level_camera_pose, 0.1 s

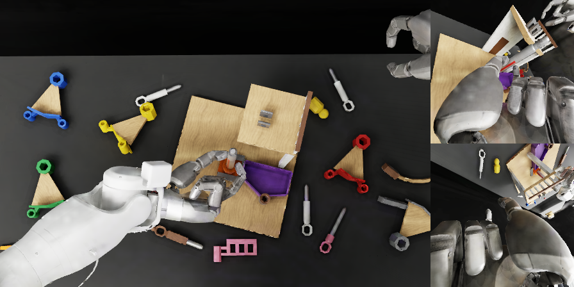R 308 780 316, -26 97 2, -8 0 -100, 30, tips -50 -75 196, -46 -113 196, -26 -77 96, -8 -80 90, 10 -86 79. L 31 901 151, 66 -2 75, 75 3 -66, 21, tips -46 80 192, -44 108 192, -25 79 99, -6 81 93, 14 87 84. Camera 1030, 0 98 20, 100 0 0
R577695329474597502492500400030t500500500i500500500m500500500r500500500l500500500 L508725288566498575575503434021t500500500i500500500m500500500r500500500l500500500

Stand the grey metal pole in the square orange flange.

R577695329474596502492500400032 L508725288566497575575502434032t499498501i499503501
